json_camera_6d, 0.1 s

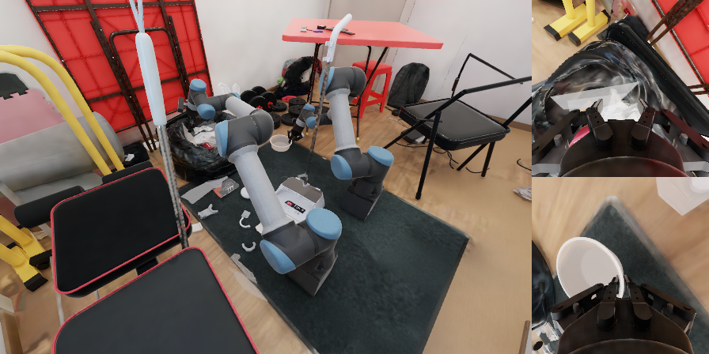R 191 -270 1641, -37 71 60, 93 24 29, 8. L -447 -300 1265, -41 51 75, -15 -85 50, 69. Camera 943, 1 -74 -67
{"right": {"position": [0.191, -0.270, 1.641], "rotation": [-0.056, -0.666, 0.744, 0.927, 0.242, 0.286], "gripper": 0.008}, "left": {"position": [-0.447, -0.300, 1.265], "rotation": [-0.899, -0.092, -0.428, -0.150, -0.854, 0.498], "gripper": 0.069}}

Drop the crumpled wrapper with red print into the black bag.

{"right": {"position": [0.191, -0.270, 1.641], "rotation": [-0.056, -0.666, 0.744, 0.927, 0.242, 0.286], "gripper": 0.000}, "left": {"position": [-0.437, -0.308, 1.250], "rotation": [-0.901, -0.098, -0.423, -0.143, -0.853, 0.502], "gripper": 0.085}}
